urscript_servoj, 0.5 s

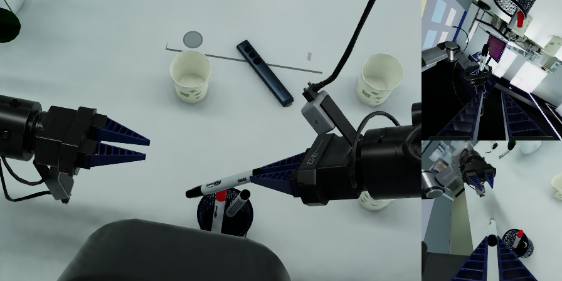R joints -35 -59 23 -104 -116 69 -117, 336 -72 274, -2 88 -48, 80 -27 -54, 15. L joints -24 35 -4 -70 -57 -89 154, 354 100 243, -2 -100 -9, 85 3 -53, 32. Camera 52 -55 1140, 35 6 -94, 17 -99 0
servoj([-0.6080, -1.0294, 0.4029, -1.8082, -2.0207, 1.1992, -2.0367]) # right
rq_move(217) # right
servoj([-0.4147, 0.6110, -0.0782, -1.2259, -1.0015, -1.5587, 2.6940]) # left
rq_move(177) # left

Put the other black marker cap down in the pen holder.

servoj([-0.7368, -1.1989, 0.4867, -2.1832, -1.7086, 1.1679, -1.6721]) # right
rq_move(255) # right
servoj([-0.4131, 0.6170, -0.0782, -1.2253, -0.9971, -1.5596, 2.6940]) # left
